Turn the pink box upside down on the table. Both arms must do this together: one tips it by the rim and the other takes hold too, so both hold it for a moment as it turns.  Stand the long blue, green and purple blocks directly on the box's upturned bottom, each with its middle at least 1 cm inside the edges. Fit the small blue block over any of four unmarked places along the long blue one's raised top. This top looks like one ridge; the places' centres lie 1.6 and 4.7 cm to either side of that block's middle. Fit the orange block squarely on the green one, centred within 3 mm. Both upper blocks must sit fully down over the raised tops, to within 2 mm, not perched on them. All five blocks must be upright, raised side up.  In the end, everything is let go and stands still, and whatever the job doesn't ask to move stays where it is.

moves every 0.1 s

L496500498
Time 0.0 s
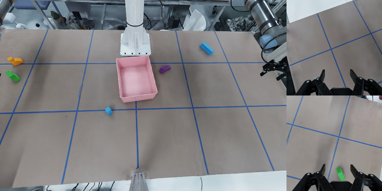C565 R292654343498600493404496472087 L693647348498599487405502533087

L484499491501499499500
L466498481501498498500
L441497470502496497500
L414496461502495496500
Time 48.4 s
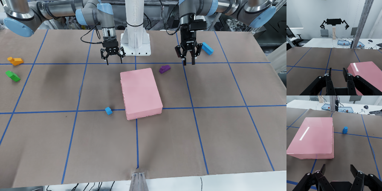C565 R456668381506589454402497482087 L564625351513558420401503486043

R433497482525507507500
R432491487527508506500
R434485492528509504500
R439479497527510501500
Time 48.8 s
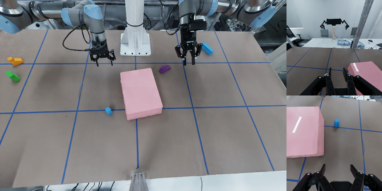C565 R440667378499597475401496487087 L564625351513558420401503486043

R446475500525510499500
R454474503522509498500
R464476504519508498500
R474481504514506498500
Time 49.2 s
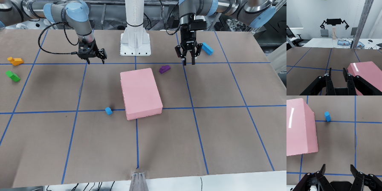C565 R429661378499600494400499494087 L564625351513558420401503486043

R483487503509504499500
R489492502505502499500
R494496501
R496498500
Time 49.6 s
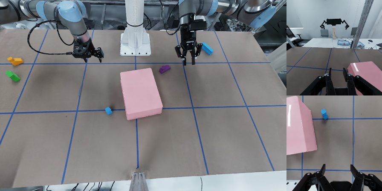C565 R426659379500600500400500496087 L564625351513558420401503486043

R497499499
R498500499
hold
hold
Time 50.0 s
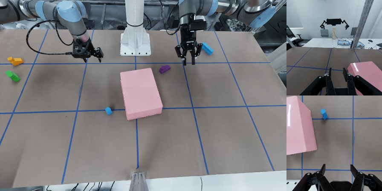C565 R425658379500600500400500497087 L564625351513558420401503486043

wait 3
L499504501502500499500
L497514505506503497500
L494529511512507493500
L491546518518513488500
L488563527525519484500
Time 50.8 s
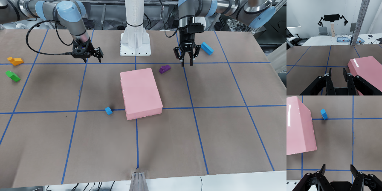C565 R425658379500600500400500497087 L563631353512564424401509492043

L485576537532525481500
L483585547537531480500
L482589557540535480500
L481589565542539482500
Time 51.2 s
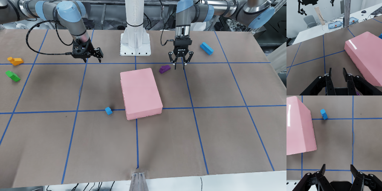C565 R425659379500600500400500497087 L559651364509582443405524520043

L481584571543542485500
L481576574542543489500
L482566574540542492500
L483555570537539496500
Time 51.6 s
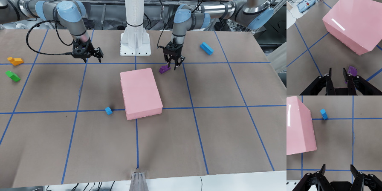C565 R425659379500600500400500497087 L555670381504596473422520559043

L485544563532535499500
L488533552526529501500
L491522538519521502500
L494513524512514502500
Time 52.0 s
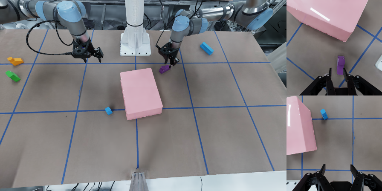C565 R425659379500600500400500497087 L552679395501600495440504580043

L496507514507508501500
L498504507504504501500
L499502503
hold
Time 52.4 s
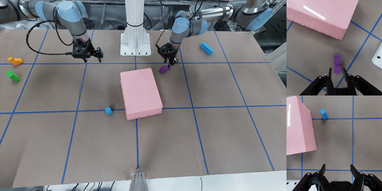C565 R425659379500600500400500497087 L552680397500600500444500583043

hold
hold
hold
hold
hold
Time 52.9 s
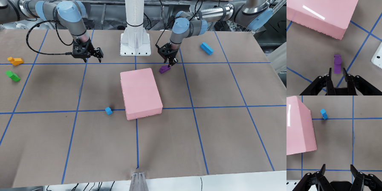C565 R425659379500600500400500497087 L552681397500600500444499583043

L499505501499500499511
L498509502500500499510
L498514503500500499511
L498518504500500500510
